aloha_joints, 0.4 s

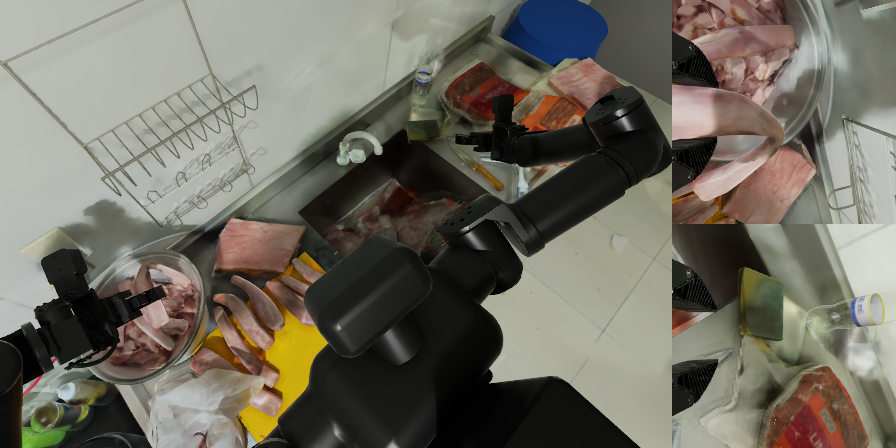R joints -34 -120 90 -106 -121 -15 1, 276 -725 143, 64 -34 -69, -54 -84 -8, 42. L joints 83 104 102 -106 147 71 47, 430 269 289, 34 -30 -89, -32 -93 19, 43. Camera 7 115 1033, 33 -31 -89, -69 -72 0
[1.457, 1.819, 1.785, -1.847, 2.563, 1.236, 0.814, 0.41, -0.593, -2.086, 1.564, -1.849, -2.109, -0.257, 0.012, 0.40]

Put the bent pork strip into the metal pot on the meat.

[1.357, 1.910, 1.612, -1.579, 2.264, 1.363, 0.426, 0.00, -0.593, -2.086, 1.564, -1.849, -2.109, -0.257, 0.012, 0.40]
